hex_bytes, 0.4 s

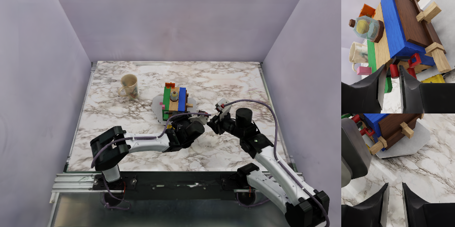R 192 783 405, -63 42 66, 72 0 69, 21. L 38 795 450, 3 27 96, 60 77 -23, 20. Camera 951, 1 87 50, 100 -1 0

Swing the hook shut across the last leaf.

800800800800800800BE08028037FD7F77FF7FDC47
